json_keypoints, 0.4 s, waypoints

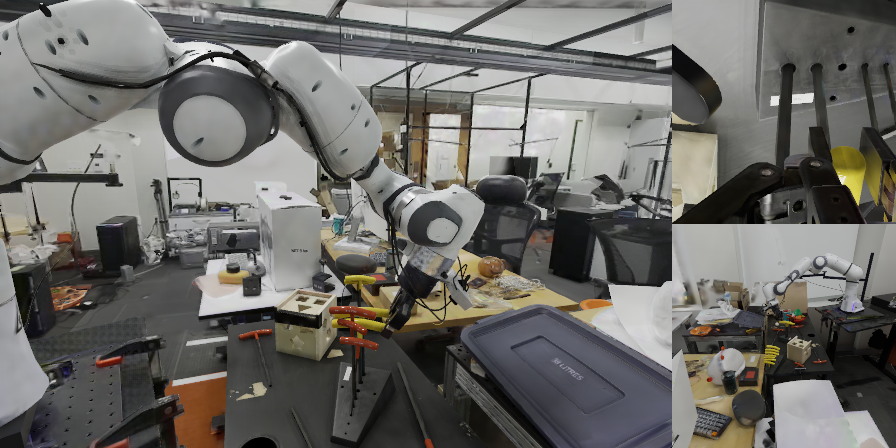R 646 -91 183, -28 33 -90, -75 -66 0, 19. Camera 168 -567 562, 56 80 -20, 82 -58 0
{"arm": {"points": [679.9, -130.0, 291.0, 660.3, -78.1, 182.9, 631.4, -103.8, 182.7]}}

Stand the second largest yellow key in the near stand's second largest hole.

{"arm": {"points": [679.7, -130.1, 290.9, 665.7, -73.1, 182.8, 625.6, -108.7, 182.6]}}
